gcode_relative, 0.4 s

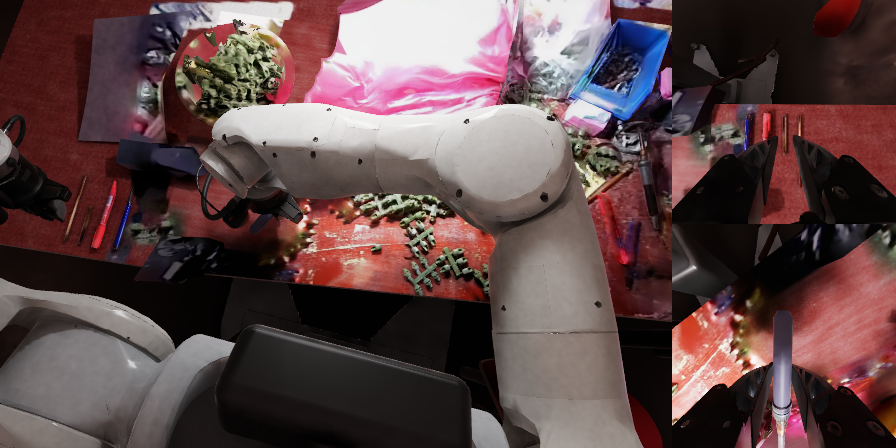R 287 177 62, 0 0 -100, 42 91 0, 20. L 163 542 93, -24 -2 -97, -10 99 0, 18. Camera 95 13 810, 24 6 -97, 25 -97 0

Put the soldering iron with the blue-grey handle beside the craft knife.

T1 G91 G1 X-31.8 Y-41.9 Z6.9 A-0.2 B0.0 C2.0 S0.0
T2 G91 G1 X0.1 Y-0.5 Z-0.1 A0.0 B0.0 C0.0 S18.9
